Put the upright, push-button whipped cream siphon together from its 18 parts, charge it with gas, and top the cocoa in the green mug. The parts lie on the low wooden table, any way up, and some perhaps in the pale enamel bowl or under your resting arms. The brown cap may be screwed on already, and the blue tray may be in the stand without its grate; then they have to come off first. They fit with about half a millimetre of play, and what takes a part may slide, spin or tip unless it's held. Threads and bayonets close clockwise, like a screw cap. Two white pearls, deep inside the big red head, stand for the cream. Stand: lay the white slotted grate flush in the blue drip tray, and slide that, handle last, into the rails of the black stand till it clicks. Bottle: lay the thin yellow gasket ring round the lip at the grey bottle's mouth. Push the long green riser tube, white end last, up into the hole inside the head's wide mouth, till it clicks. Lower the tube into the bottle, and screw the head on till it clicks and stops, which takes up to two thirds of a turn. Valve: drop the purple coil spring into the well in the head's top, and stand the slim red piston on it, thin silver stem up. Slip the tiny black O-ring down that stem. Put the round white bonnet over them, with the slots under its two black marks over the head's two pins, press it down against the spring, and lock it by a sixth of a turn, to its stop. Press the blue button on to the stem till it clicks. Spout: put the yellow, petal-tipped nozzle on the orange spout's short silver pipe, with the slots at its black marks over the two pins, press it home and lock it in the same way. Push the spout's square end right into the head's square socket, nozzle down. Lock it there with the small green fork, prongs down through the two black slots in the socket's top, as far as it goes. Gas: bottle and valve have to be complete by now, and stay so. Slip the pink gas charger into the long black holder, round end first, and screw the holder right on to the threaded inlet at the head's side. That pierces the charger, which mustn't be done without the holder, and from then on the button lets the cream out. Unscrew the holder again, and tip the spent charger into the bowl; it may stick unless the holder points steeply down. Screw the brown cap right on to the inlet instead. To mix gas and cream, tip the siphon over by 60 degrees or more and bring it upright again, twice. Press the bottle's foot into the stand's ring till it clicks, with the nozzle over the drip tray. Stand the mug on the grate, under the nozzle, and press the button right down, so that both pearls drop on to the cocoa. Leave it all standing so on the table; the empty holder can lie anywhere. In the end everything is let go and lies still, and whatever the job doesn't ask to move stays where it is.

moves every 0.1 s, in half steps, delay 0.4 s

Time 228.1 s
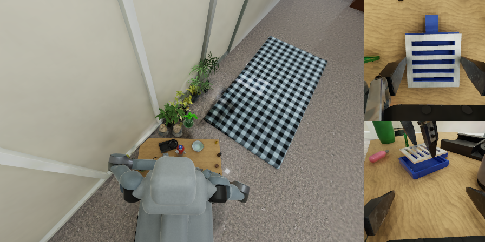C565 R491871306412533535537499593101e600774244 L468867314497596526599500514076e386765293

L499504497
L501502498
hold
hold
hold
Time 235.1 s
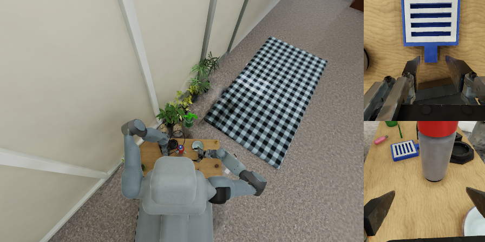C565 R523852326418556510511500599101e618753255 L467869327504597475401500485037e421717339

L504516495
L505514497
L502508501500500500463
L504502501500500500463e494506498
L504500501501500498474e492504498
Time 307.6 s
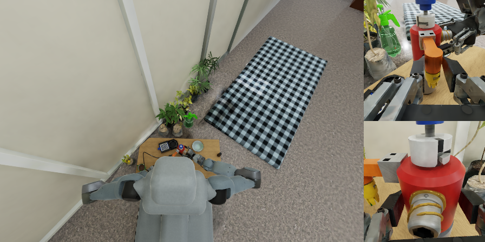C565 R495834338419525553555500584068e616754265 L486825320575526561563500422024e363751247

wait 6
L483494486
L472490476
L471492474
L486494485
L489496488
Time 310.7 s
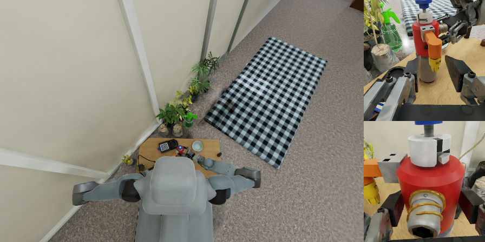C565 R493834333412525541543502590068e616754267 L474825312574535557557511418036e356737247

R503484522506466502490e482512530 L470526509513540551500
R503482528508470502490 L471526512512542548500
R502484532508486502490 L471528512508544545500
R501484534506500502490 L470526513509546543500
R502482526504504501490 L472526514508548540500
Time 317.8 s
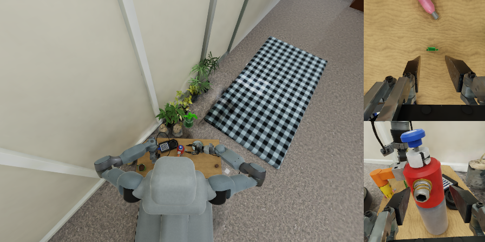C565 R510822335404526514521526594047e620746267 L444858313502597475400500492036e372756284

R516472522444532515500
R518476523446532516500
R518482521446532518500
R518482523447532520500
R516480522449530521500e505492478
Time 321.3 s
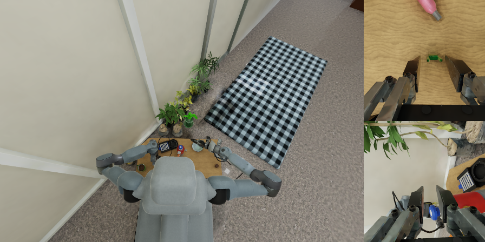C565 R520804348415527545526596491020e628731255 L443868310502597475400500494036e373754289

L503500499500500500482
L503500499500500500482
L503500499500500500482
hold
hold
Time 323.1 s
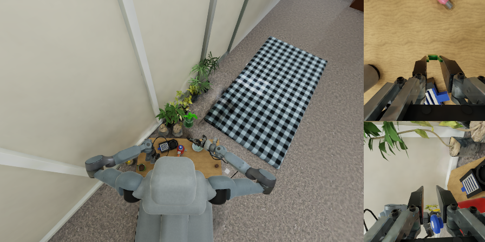C565 R510806353415527545525596491020e624740259 L452847319528596492405528511019e363741281

R491508503 L560450560551518460490
R500508500 L560460562552514464490
R499506497 L560464562554512465490
R499506497 L564464561555508467490
R499506497 L560468562556504470490
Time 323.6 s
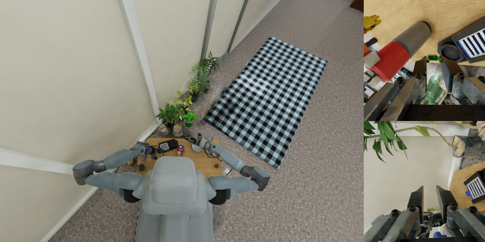C565 R503808357415526545525596491020e621746262 L470829335565573522428551547019e357733273

R499506497 L560464560556502472490
R499506497 L555466558555500474490
L543472548545498479490e541572503
L529480539534496486490e539562498
L509492524517496493490
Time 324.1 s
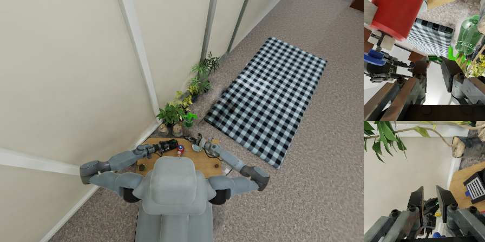C565 R503809357415527545525596491020e621746263 L487817351584531545446536576019e362743274

L499502510
L494504504
hold
hold
R487504508
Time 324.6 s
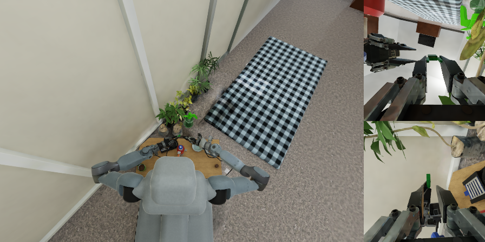C565 R503809357415527545525596491020e621747263 L495812359585509551448522582019e369755275

R477508513
R474508515499498497500
R484508511
R486502510
R487504508
R487504508
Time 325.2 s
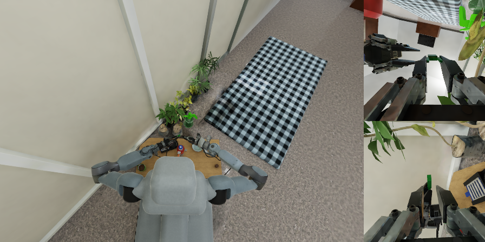C565 R499811358415528544527596490020e619749265 L494812359585509551448522583019e369755275

R489504509
R489504507
R490504505
R495502503500500500480
R499500502500500500480
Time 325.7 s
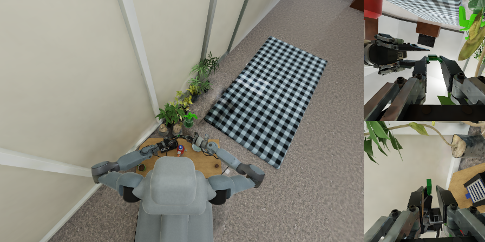C565 R496812360415528544527596490020e617752267 L494812359585509551448522583019e369755275

R499500502500502500488
R502500501500502500494
R502500501500500500494
R502500501500500500494
hold
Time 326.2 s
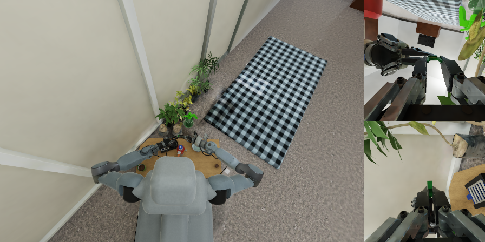C565 R494812361415528544527596490006e616753268 L494812359585509551448522583019e369755275

hold
hold
hold
L501500498500500500514
L501500498500500500511
L500500500500500500509
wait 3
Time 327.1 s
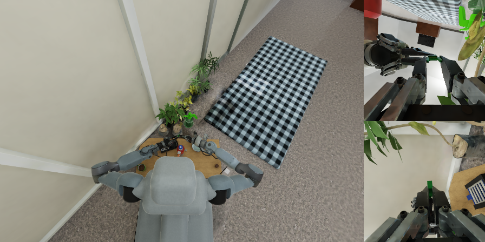C565 R494812361415528544527596490006e616753268 L494812359585509551448522582027e369755275

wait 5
L479488480489500496540
L456476462476500490540
R500468487516492490494 L453460451458500482540
R499436477530482478494 L468448450442500472533
R495412463541474471494 L480444453439500469521
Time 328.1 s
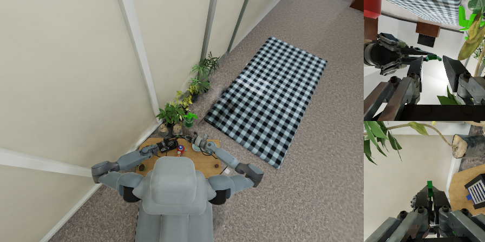C565 R495812361415528544527596490006e617752267 L493811358585510551448526582038e367752274

R492408455548470469494 L481452456438500471511
R491424444549468472494 L484462459437500473500
R491436442547468471494 L485470463437498475500e483460475
R493458437547468471494 L488478467437498475500e486470479
R492470434547466473494e514470477 L489484469437498475500
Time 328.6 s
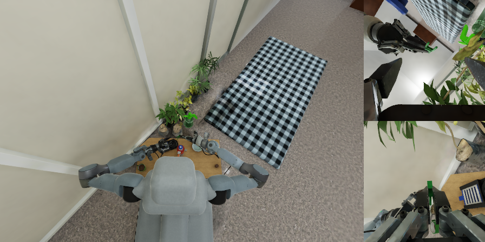C565 R496799355415534539545587521006e621744266 L483801347588515546459572556090e358739268

R493492432544464474494e509480478 L492492474435496479500
R493502437545464477494 L493498477433496480500
R495524437545464477494 L497502478435498479500
R495540437544464476494 L495508482435498481500
R495558444540464480494 L496518488434496485500
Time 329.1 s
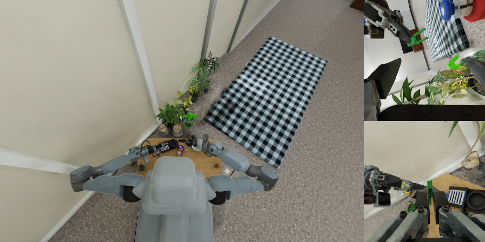C565 R495791340414542530550554568006e626734262 L480796340590520538478598501090e355730264

R495566450540464481494 L497522489435496485500
R497566463530472485494 L502526488434498485500
R499554472522480490494 L504528489433498486500
R499530485510490495494 L504532495434498489500
R499514491 L504534495432498490500
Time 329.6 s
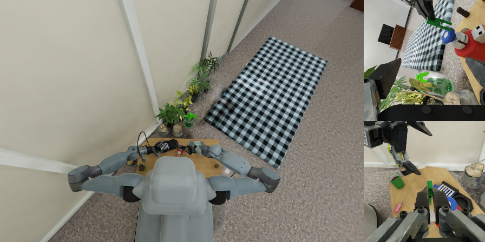C565 R495801327415549521529510595006e627732260 L479798335593524528496582443090e354729265

R497502497 L505536497435498493500e515538513
R497500497 L506538500439498495500e517542512
L508534502451498495500
L506536502465500499500
L510540503473502500500
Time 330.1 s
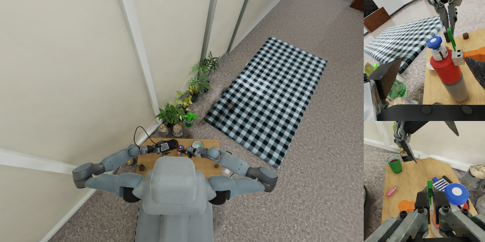C565 R495808324416551518521500598006e626734261 L480806332595527513504533406090e357735269

L514544502479502499500
L513548504489504501500
L511546506496506499500
L512542508
L513542506500504500500
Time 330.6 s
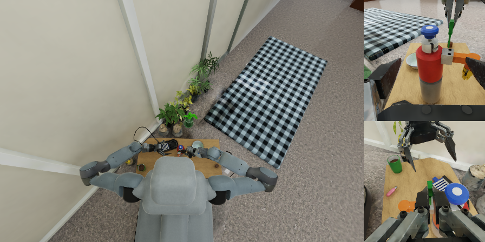C565 R495808324416551518521500598006e626735261 L483815333596527504504501400090e361744273

L517544506502508501500
L520550511503510499500
L510532508e527536507
L501516504e510518495
L497504503
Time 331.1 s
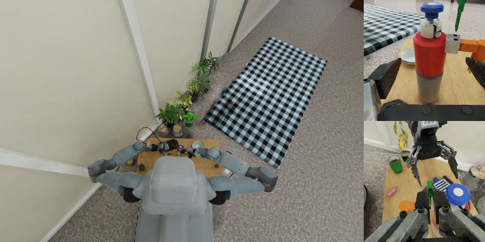C565 R495808324416551518521500598006e626735261 L487825334596527499499500400090e367752277

hold
hold
hold
hold
hold
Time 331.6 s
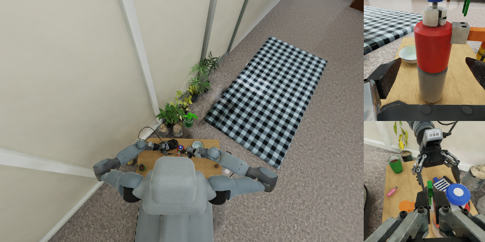C565 R495808324416551518521500598006e626735261 L489829335596526496496500400090e372758279

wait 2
L526506498
L548512495
L542508493
L534508492498502499500
L532510498
L535508497
L521504501
L516504501
L516504501
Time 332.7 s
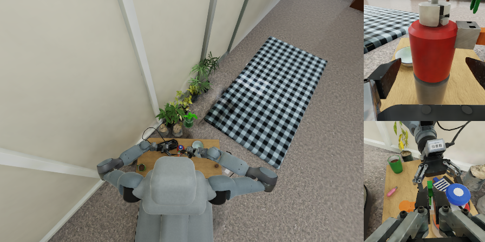C565 R495808324416551518521500598006e626735261 L498832334596526496496499400090e375762280

L517504499
L515504501
L515504501
L515504501
L513502500
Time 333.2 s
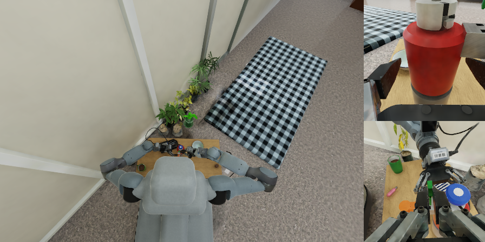C565 R495808324416551518521500598006e626735261 L503833333596526496496499400090e378764282

L506502502502502501460
L501500503502502501460e506508496
L501498503500500500460e504506495
L502498501501498498460
L502498501501500498460
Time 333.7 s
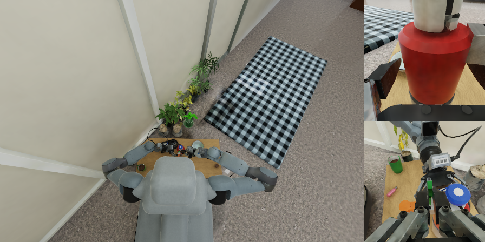C565 R495808324416551518521500598006e626735261 L506834333596526495495500400081e380766282

L500498500500500500460
hold
hold
hold
hold
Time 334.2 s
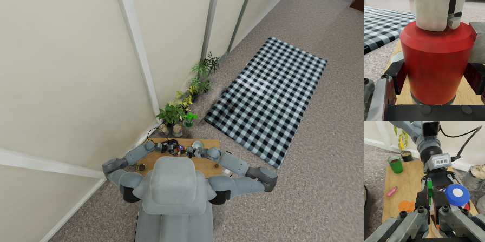C565 R495808324416551518521500598006e626735261 L506834333596526495495500400068e380766282

R501506498
R501512496501500503494
R503516497
R505516497499500502494
R503508499
R501506498
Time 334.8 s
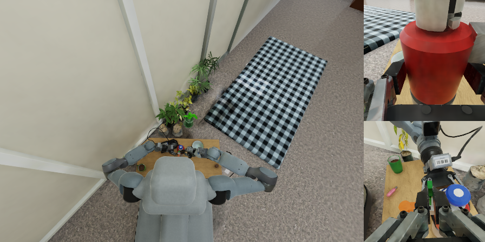C565 R494808324415550518520499598006e626735261 L506834333596526495495500400068e380766282

hold
hold
hold
hold
hold
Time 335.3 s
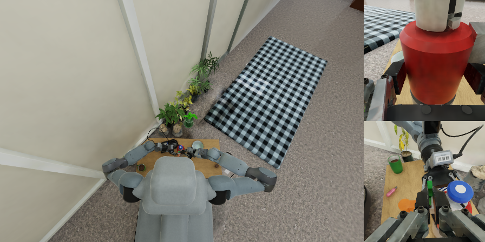C565 R495810323415549518520499598006e626735261 L506834333596526495495500400068e380766282

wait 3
R501502498
R501504498
R500506500
R499508502
R500508500
R500510500
R500512500
R501508503
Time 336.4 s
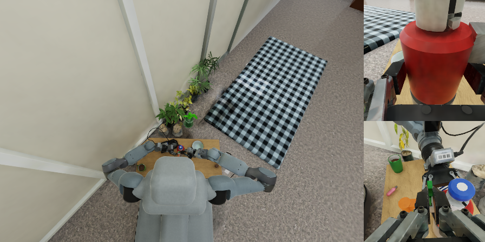C565 R495811323415549518520499598006e626736261 L506834333596526495495500400068e380766282

hold
hold
hold
R502502501
R500504500
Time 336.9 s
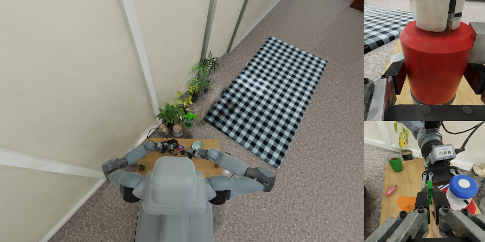C565 R495813323415549518520499598006e625737261 L506834333596526495495500400068e380766282

R501510498
R501516498
R502514501
R502514501
R500514500
R500512500
R502510501
R502512501
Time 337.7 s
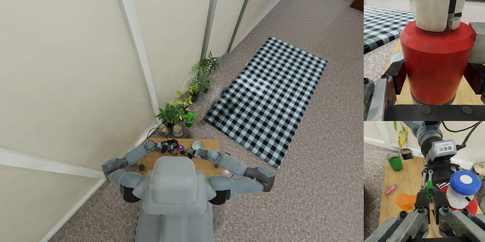C565 R495816323415549518520499598006e625738261 L506834333596526495495500400068e380766282

R502508501
R502506501
R502506501
R502506501
R503506499
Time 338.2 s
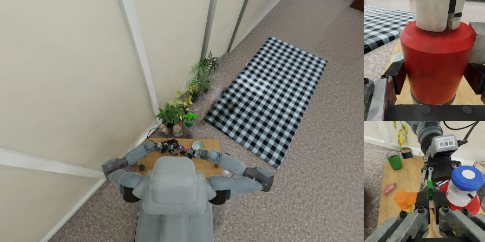C565 R494817323415549518520499598006e624739262 L506834333596526495495500400068e380766282

R503506499
R502506501
R502506501
R503506499
R503506499
R503506499
R502506501
R502506501
R503506499499500497514
R503506499499500497511
R502504501501500498509
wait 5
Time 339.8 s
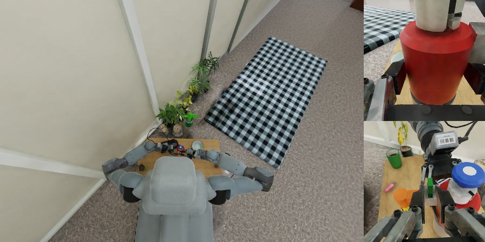C565 R495818323415550518520499598017e625738261 L506834333596526495495500400068e380766282

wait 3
R516490495
R532480492
R536480493
R520486498
R515490499
R518488497
R520488498
R515490499
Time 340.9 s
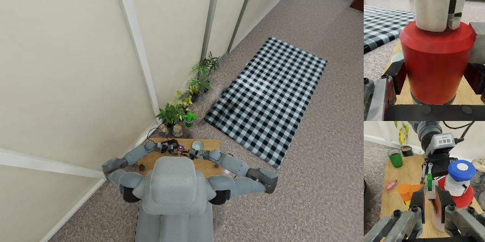C565 R500815322415550518520499598017e627734259 L506834333596526495495500400068e380766282

R513492498
R513492498
R513490498
R511492499
R506496500 L502500501500500500533
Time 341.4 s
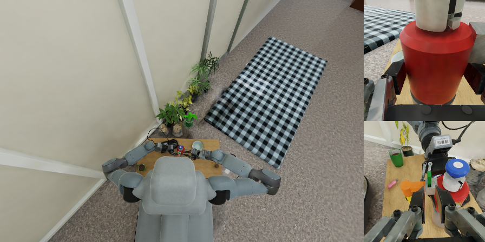C565 R504813321415550518520499598017e628730257 L506834333596526495495500400068e380766282

R504498501 L502500501500500500533
L500502500500500500530
L493512496499500502513
L493512496
L493512496
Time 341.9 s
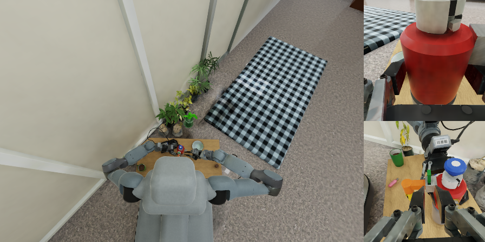C565 R505812320415550518520499598017e629728256 L507832334597525495495501400087e380766282

L493512496
L493512496
L493512496
L494510494
L495506496
L497504497
L497504497
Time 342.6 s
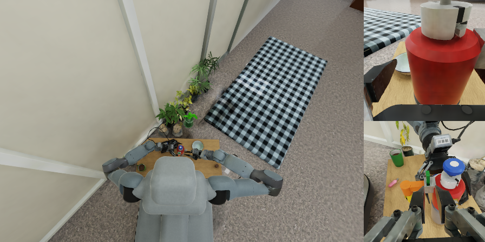C565 R506812321415550518520499598017e629727256 L507833334597525496495501400100e380766282

L496504499
L496504499
L496504499
L496504499
L496504499
L499502497
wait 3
R537516504504494487525 L470492501
R575534508509488471525 L438484503
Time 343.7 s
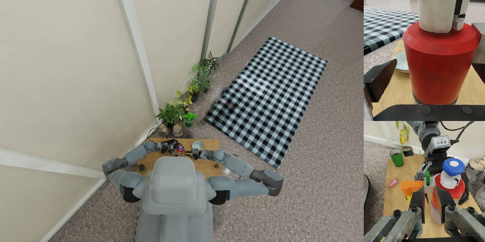C565 R506812321415550518520499598017e629726256 L506834334596526495495500400100e379765281

R612548518515484461518 L420480507
R620550518518482458505 L424476509
R628554521517480455500 L418506480508512515460
R627552518513478454500 L409536457517522531460
R628552521511476455500 L408550440521530538460e464456480
R626552520510474457500 L410556433520534540460e471462480
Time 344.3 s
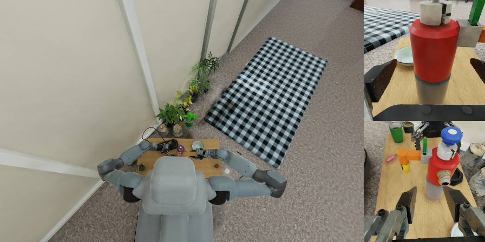C565 R525821322428568514507487599041e630722254 L492830334596526495495500400100e373760279

R625554522507472458500 L415558432520536540464
R622552519505472458500 L414558430519538540476
R624552520503470459500 L414556430517542539490
R623554515501470458500e494534513 L414558430515544539500
R613552514500472462500e491538514 L424552437510540533500
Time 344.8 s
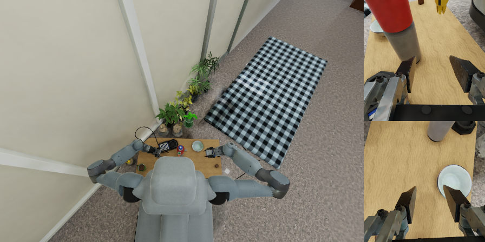C565 R558835325458591507476481595042e630720254 L467845319578560479466511406035e365750275

R599546512498476468500 L431548442508536528500
R577536510495482475500 L445538455505528523500e502508492
R558528509495486482500 L459528464503522518500e503510490
R530516506499492491500 L487512483502512507500
R510506501 L502502494
